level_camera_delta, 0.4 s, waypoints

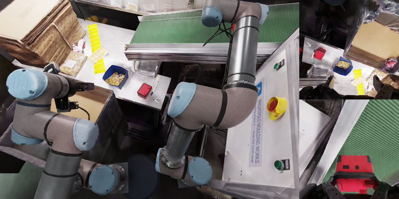R 463 511 674, 75 66 6, -19 14 97, 80. L -316 573 341, -3 87 48, -100 1 -8, 88. Camera 998, -2 90 44, 100 2 0

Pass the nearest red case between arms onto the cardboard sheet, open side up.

R374515438481483550460
